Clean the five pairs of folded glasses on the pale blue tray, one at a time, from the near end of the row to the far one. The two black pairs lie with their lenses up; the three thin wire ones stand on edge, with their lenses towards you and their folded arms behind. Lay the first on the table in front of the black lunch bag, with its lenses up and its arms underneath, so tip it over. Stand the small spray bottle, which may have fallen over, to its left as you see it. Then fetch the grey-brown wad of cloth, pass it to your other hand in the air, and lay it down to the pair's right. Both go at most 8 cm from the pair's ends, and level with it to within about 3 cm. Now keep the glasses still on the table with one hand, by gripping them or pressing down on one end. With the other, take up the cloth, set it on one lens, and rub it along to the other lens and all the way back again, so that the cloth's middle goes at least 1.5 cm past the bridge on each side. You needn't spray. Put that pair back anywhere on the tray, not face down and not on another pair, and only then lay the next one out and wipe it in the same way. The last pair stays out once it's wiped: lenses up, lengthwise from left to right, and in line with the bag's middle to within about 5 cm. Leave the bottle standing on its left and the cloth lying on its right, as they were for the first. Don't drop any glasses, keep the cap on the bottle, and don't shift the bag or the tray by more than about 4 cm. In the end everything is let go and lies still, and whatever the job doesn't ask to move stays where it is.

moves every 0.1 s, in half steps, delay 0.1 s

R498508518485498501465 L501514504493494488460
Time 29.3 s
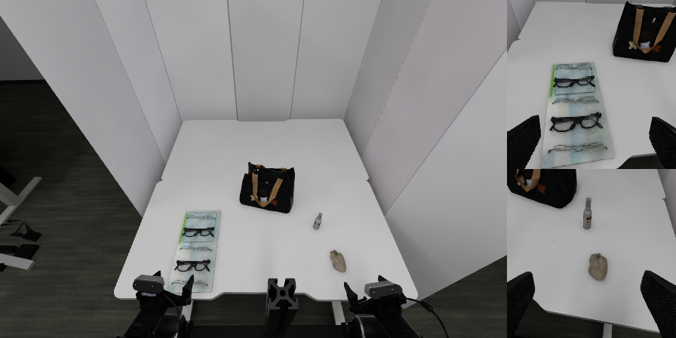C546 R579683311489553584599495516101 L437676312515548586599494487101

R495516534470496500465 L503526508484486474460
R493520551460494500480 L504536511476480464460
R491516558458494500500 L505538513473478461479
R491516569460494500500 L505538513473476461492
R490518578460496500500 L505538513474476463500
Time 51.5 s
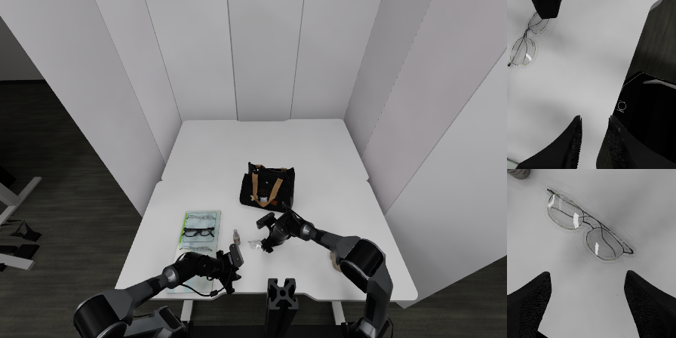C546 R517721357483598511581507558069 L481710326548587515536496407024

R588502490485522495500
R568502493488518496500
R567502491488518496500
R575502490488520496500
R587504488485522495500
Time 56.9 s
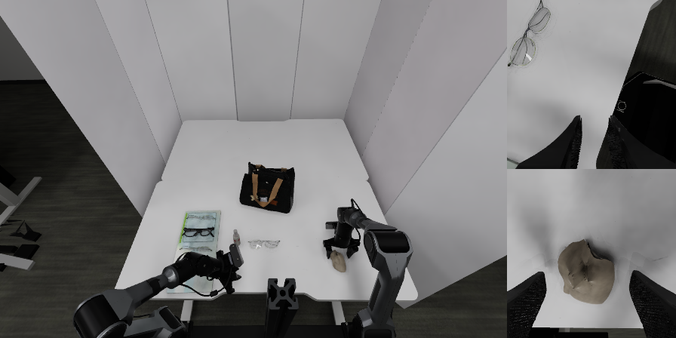C546 R585738349498595470600502499079 L481710326548587515536496407024

R498512507
R498506507
R500502506
R500502506
R500502506
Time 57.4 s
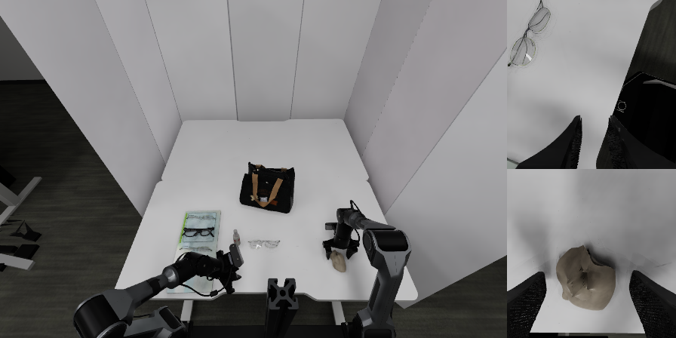C546 R585739349498595470600502499079 L481710326548587515536496407024

R499502504
hold
hold
hold
hold
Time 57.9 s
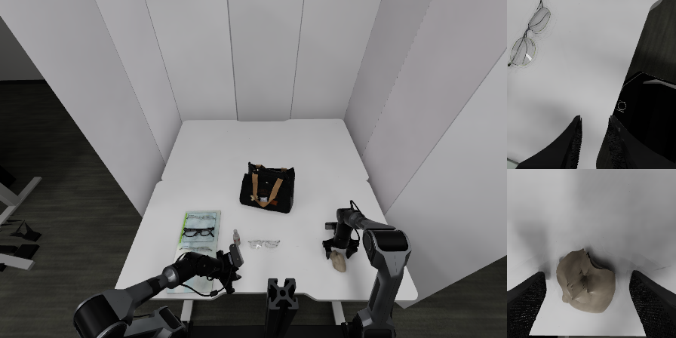C546 R585739350498596471600502499079 L481710326548587515536496407024

R500500500498500501464 L500500500500500500540
R500498500498500501464 L500500500500500500540
R500498500500500500478 L500500500500500500540
R500498500500500500491 L500500500500500500522
R501498502500500500491 L500500500500500500509
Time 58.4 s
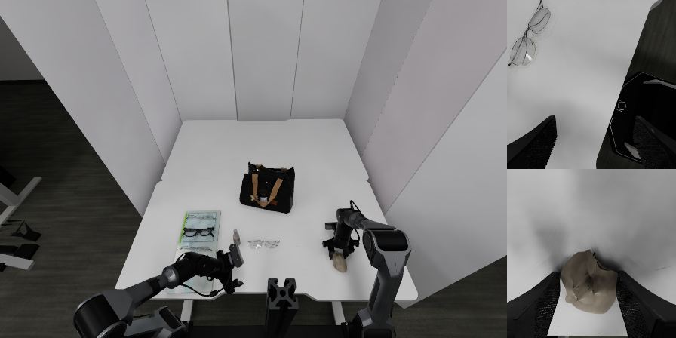C546 R585739350498596471600502499053 L481710326548587515536496407078

R501498502500500500491
hold
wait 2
R496468501503502501490
R494440500504502501490
R492416501509504501490
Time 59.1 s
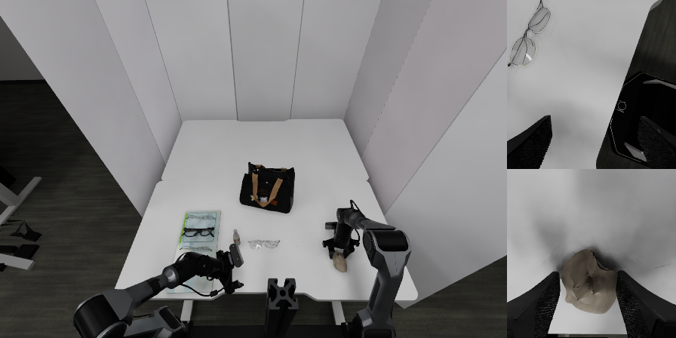C546 R585736350498596471600502499053 L481710326548587515536496407079

R467420501513516502490
R441432502515526501490
R441454500511526502490
R429472498508530504490
R418482498503536503490
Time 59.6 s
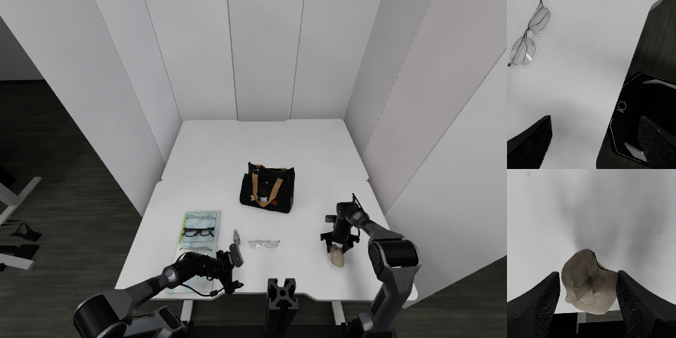C546 R579725350496597478599501488053 L481710326548587515536496407079

R431486497501532504490
R425486497501534504490
R418486498499536504490
R432486499501532504490
R425486497499532504490
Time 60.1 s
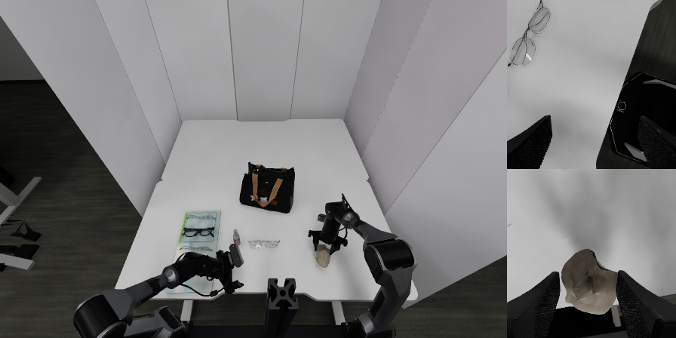C546 R565723350491597479594501465053 L481710326548587515536496407079

R418488496497536503490
R429490498497530503490
R424492496495534504490
R419494493495536504490
R432496495497532503490
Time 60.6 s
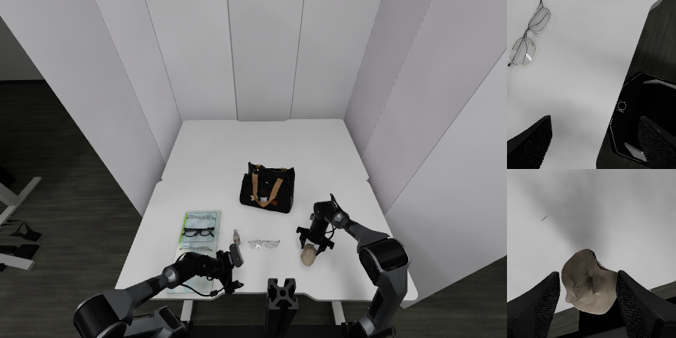C546 R551721350486597481584501446053 L481710326548587515536496407079

R426494495497534503490
R416494498499536504490
R428494500501532504490
R423494500499534504490
R417494500499538504490
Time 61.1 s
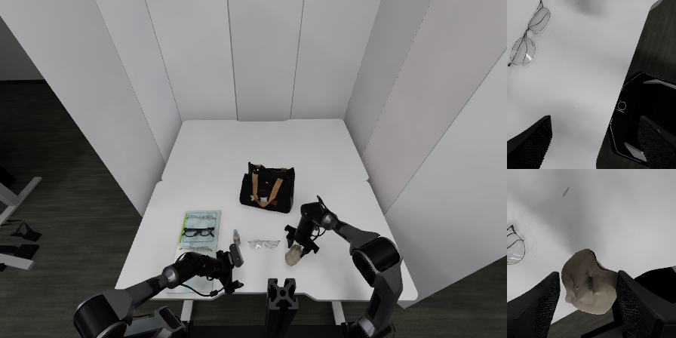C546 R537720349482597482569500428053 L481710326548587515536496407079

R428496500499532504490
R425494499499532504490 L513500525501500497500
R427494499499532504490 L524500544502500495500
R429494498499532504490 L531498557504500492500
R449496499499522504490 L525496546506500494500
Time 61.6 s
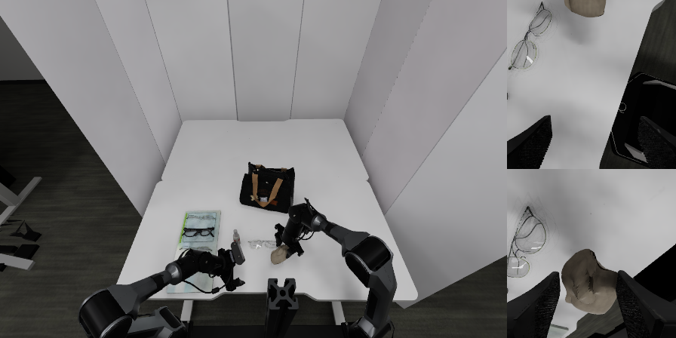C546 R524719349479597486552499415053 L483711329549586514535495406079

R456496501499518504490 L521496541506498494500
R460496500501516504490 L521498539504498494500
R458496500501516504490 L521498539504498494500
R461496499501514504490 L519496536505498496500
R466498500501512504490 L515496531
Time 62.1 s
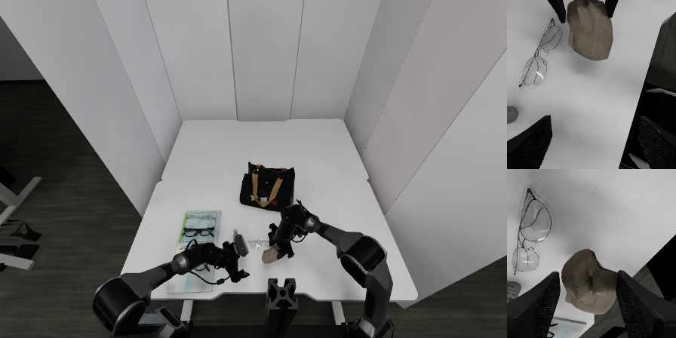C546 R516719348477597488541498409053 L487711336552584515534496406079

R470498500501512504490 L513498529
R470498500501510504490 L512498528503498497500
R472498499501510504490 L512498528
R472496499501510504490 L512496528
R479498501501506504490 L510496522
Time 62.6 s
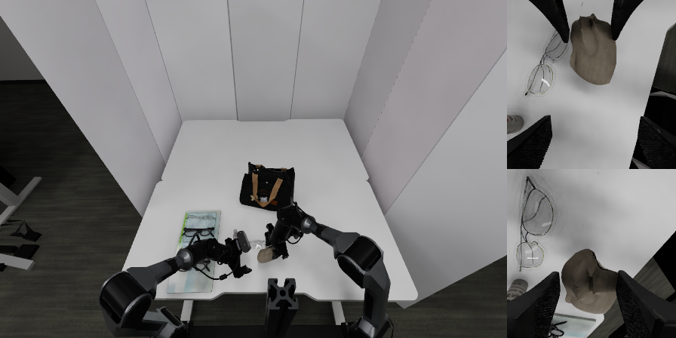C546 R513719348476597489535498406053 L489711339552584515534496406079

R484498502 L505498515
R487498500 L504500511
R487498500 L504500511
R487498500 L504500511
R487498500 L504498511
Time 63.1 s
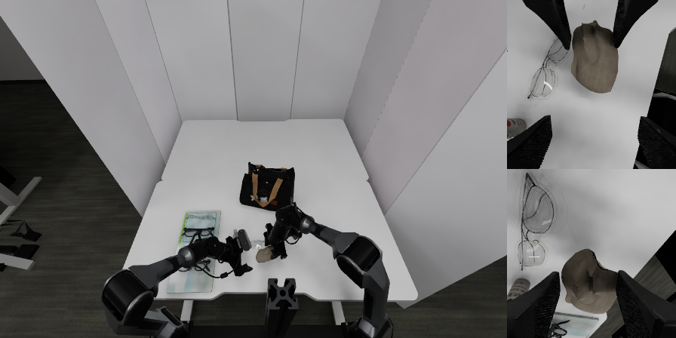C546 R512719348476597490534498406053 L489711340553584516534496406079

R489498500 L503498509
R494498500 L502498506
hold
hold
hold
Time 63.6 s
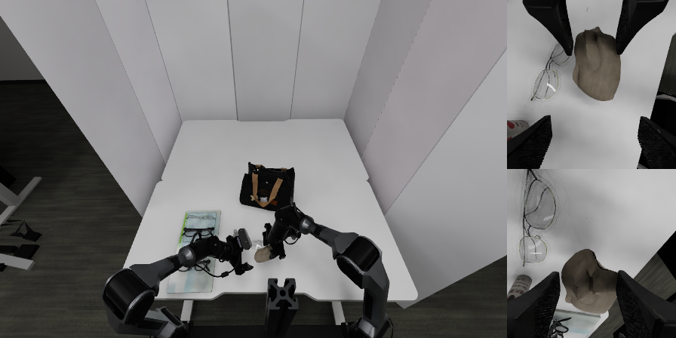C546 R511719349475596490533499406053 L490711341553583517535497406079

hold
L522508507499502498500
L539516514
L548518515499504498500
L535510509
L529508504
L529506502
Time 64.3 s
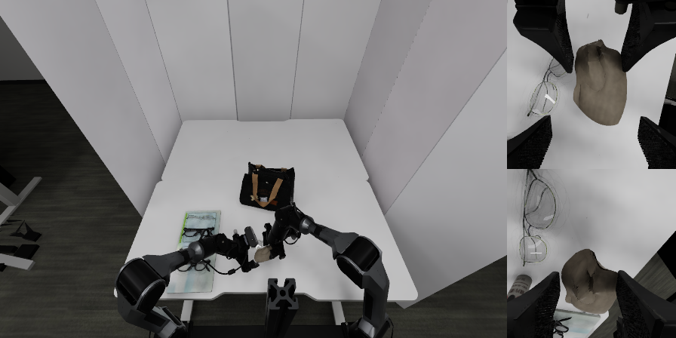C546 R511719349475596490533499406053 L496713344554583516535496406079

L529506504
L525504504
L522504503
L520504501
L519504500
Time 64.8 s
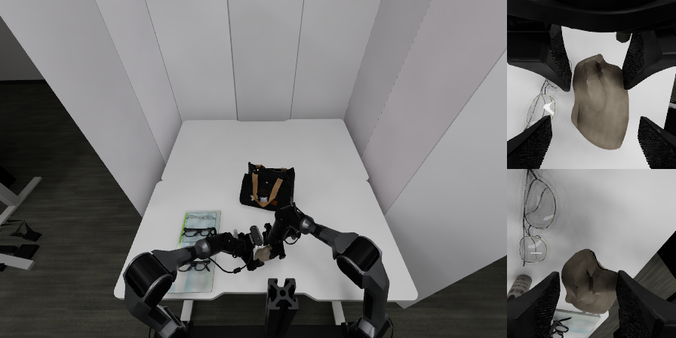C546 R511719349475596490533499406053 L501715346554583516534496406079

L517504500
L513504500501504502500
L508502497
L503502497
L502502495
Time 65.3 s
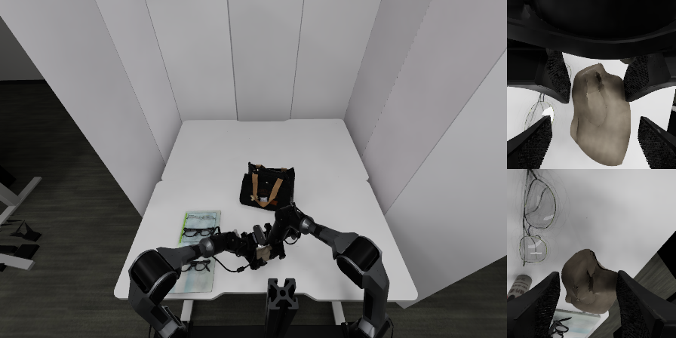C546 R511719349475596490533499406053 L503715347554583516534496406079

L502502493
L502500493
L501500496
hold
hold
hold
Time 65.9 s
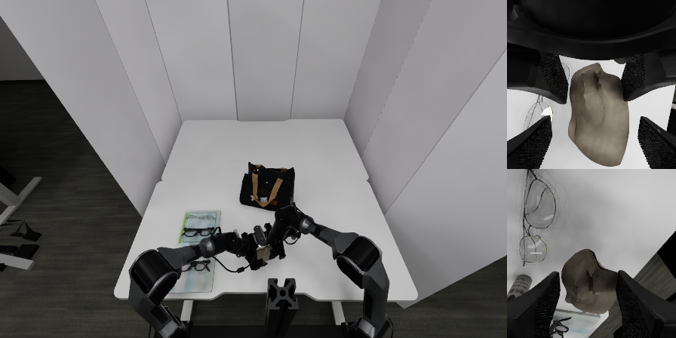C546 R511719349475596490533499406053 L503715346554583515533496406079

L499500498500500500465
L499500498500500500465
L499500498500500500479
L498498501502498499491
L498500501502500499491
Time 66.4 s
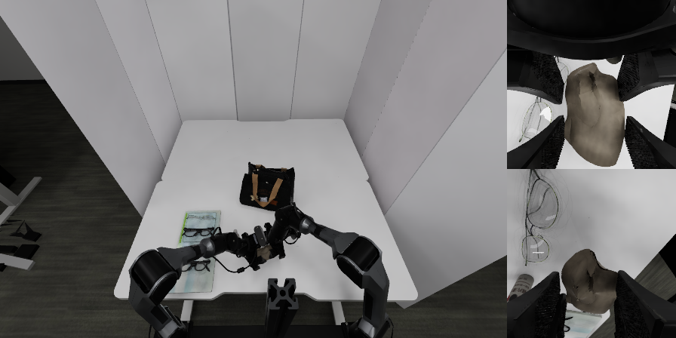C546 R511719349474596491533500406053 L503715346554583515532496405055

L498500501500500500491
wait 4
R499502498498500501524
R499500498498500501524
R501500497500500500515
R502502499
hold
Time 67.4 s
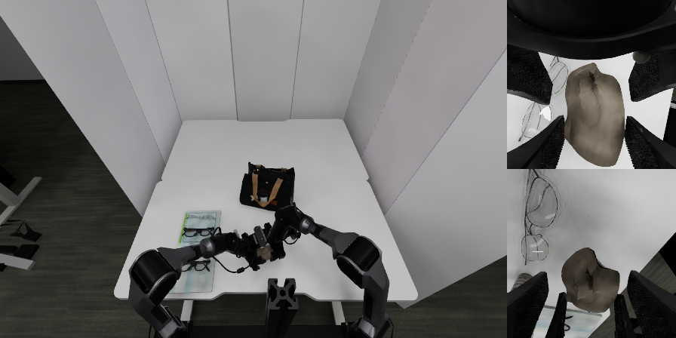C546 R510718349474596491533500406075 L503716346554583515532496405055

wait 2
R531496508499498498500
R557488518501496497500
R579482525503492497500
R589480528507484495500
R592486524510474492500
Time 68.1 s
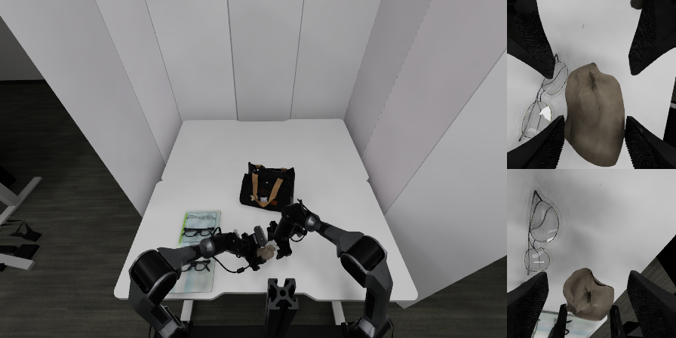C546 R520717352475596490535500406075 L503716346554583515532496405055

R581490518510472492500
R582494515512468491500 L520504508491488503490
R586496516515464488500 L540510515482478509490
R565496510512470491500 L534512513482480509490
R569496514514468491500 L536518511481476513490
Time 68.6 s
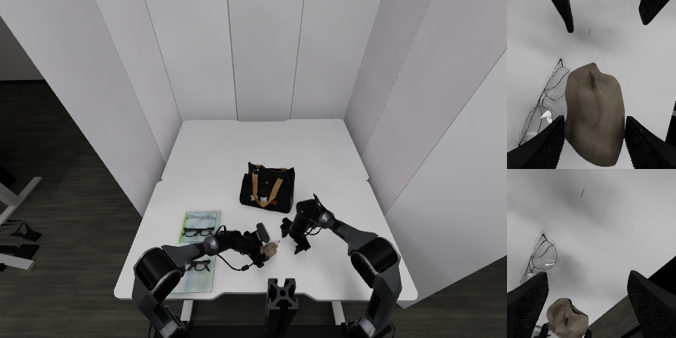C546 R536717355482598493554503416075 L507715349551585515541492409055

R576496515513464489500 L542522510480472516490
R562496514512472491500 L534518507485476512490
R567496516514470491500 L535518509488474513490
R576498517516466490500 L540520511490468514490
R561496516514472493500 L533516509491474512490
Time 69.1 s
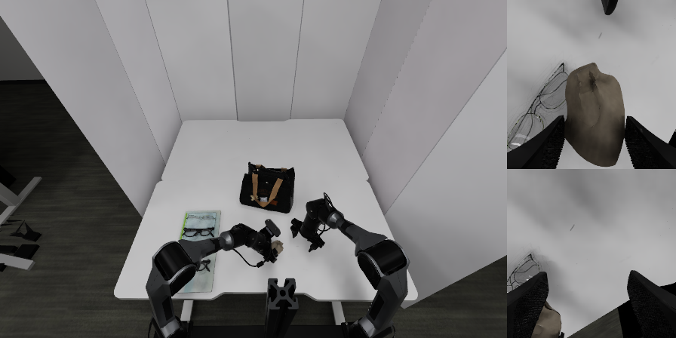C546 R549718356489599495570504429075 L516718352541590515558487420055

R565496521516470490500 L532518512496470512490
R574496522517466489500 L537518514498466513490
R560496519514472493500 L529516511500472511490
R566496519516470490500 L530514513504470511490
R575496520517464489500 L533516516508466510490
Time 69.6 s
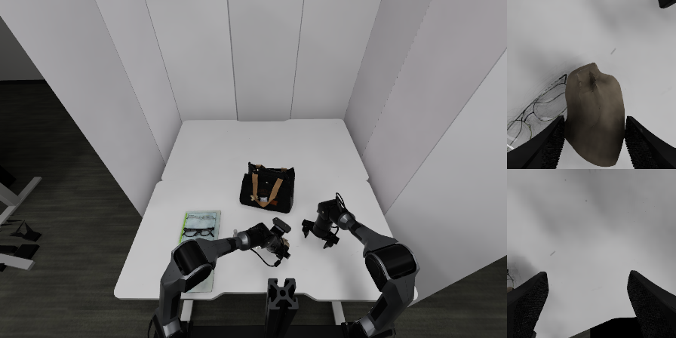C546 R560718359494600500582505443075 L522720354532592521573490433055

R562494518514470491500 L527512511507472508490
R567494521516468490500 L528514513508470505490
R574496522517464489500 L531514514512466504490
R560496519514472493500 L526512512510472505490
R565494521516470490500 L526510512513472502490
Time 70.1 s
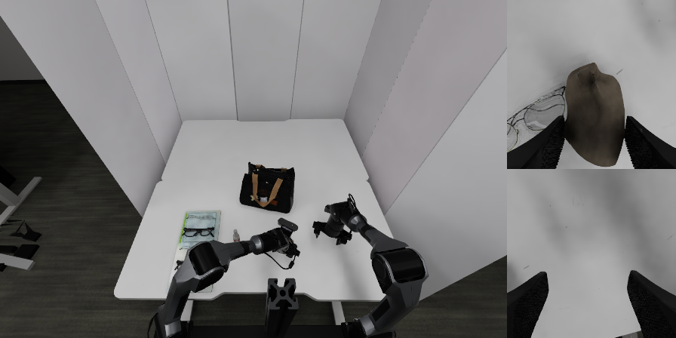C546 R575719361499600507593504464075 L529723357522592534588497452055

R573494520517466489500 L529510515515468501490
R562494518516470490500 L524508513513474500490
R537492514511482494500 L526512514516472498490
R514492510507490495500 L530516517520468497490
R507492508506496498500 L529528515518472496490
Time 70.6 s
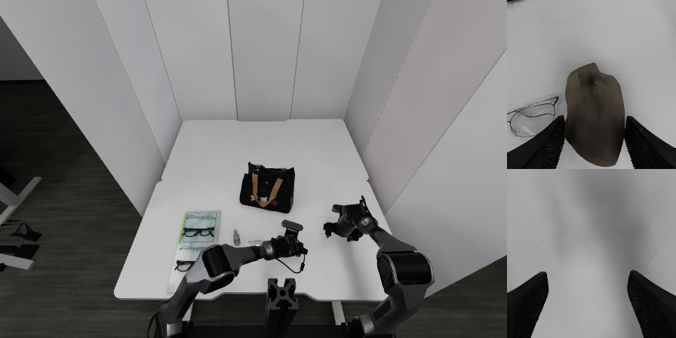C546 R583720363500599512597502477075 L534724359516588544595499467055

R505492507506496498500 L520534510514482497490
R505492507506496498500 L512536509508490499490
R505492507506498498500 L509530507506494500490
R503496503 L511524507506496500490
L515518505506496498490
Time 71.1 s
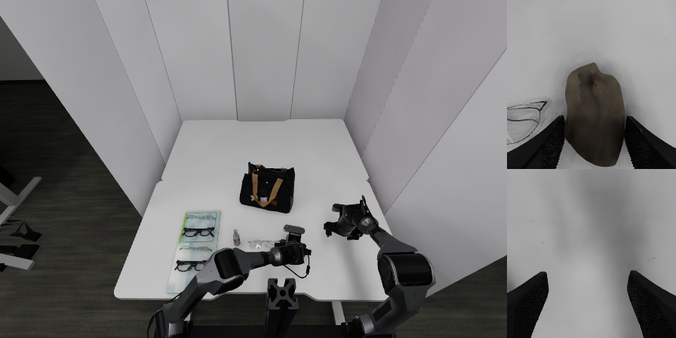C546 R584719364501599514598502479075 L537731361512585551598500479055

L516516503506498498490
L516516503506498498490
L514516503506500498490
L513514502
L511508500
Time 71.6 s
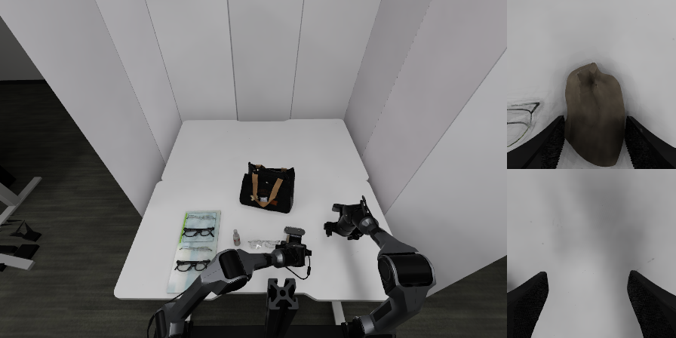C546 R584719364501599515598502479075 L538735361511584553598499482055

L511504500
L510502498
L510502498
L508500499
L508500499
L508500499
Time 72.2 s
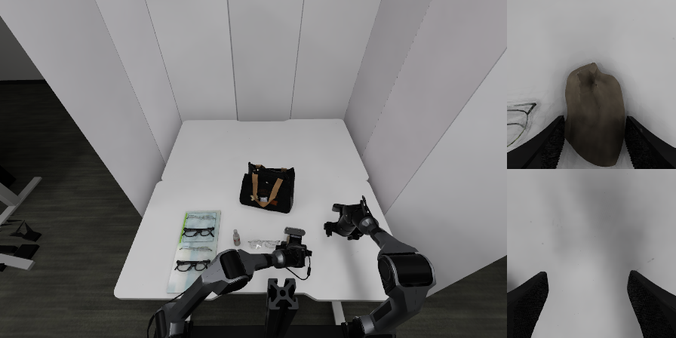C546 R584719364501599515598502479075 L538735362511584554598499481055

L506500500
hold
hold
hold
hold
L500500500500500500515
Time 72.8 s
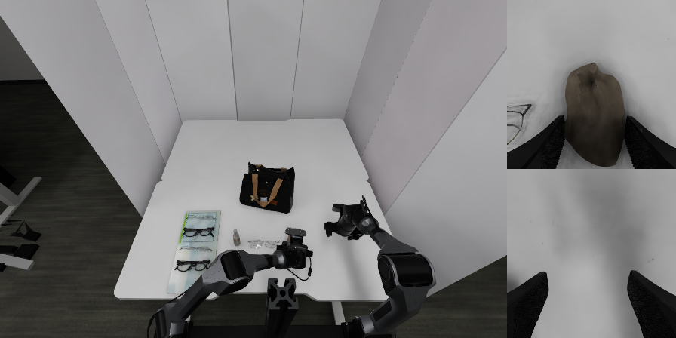C546 R584719364501599515598502479075 L539735361512583554598499481055

L500500500500500500515
L500500500500500500510
hold
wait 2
L491472493497502497500
L484444486492506495500
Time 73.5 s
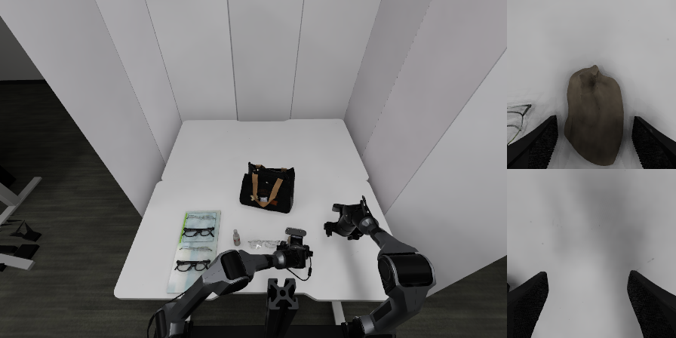C546 R584719364501599515598502479075 L539735361512583554598499480068

L483434483489508493500
R471504502 L475454484485510488500
R442510504 L465480481480512486500
R419514506 L459498481479514484500
R410518505 L455500482481514481500
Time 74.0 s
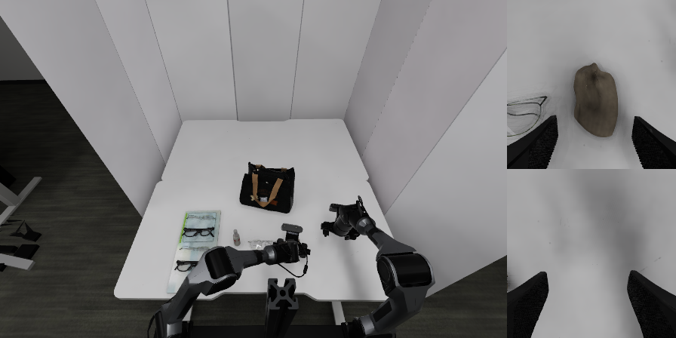C546 R578719364501599515598502479075 L534726358523586545596489473069

R409520507 L453498483483512476500
R410520509 L455496480486512473500
R410518511 L452494483494508470500
R410520509 L448494485499504468500
R412518508 L447494487503502467500
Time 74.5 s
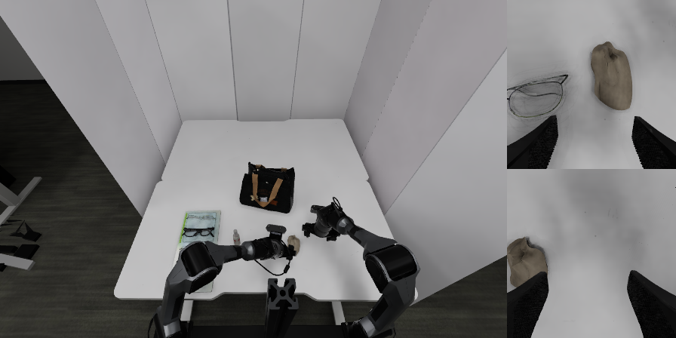C546 R560722366502599515598502479075 L524726354541584535590470468069

R411520507 L445490494505500473500
R441516502 L464490500504500482500
R470510500 L482490502503500490500
R490508497 L494492502
R497506499 L494496502
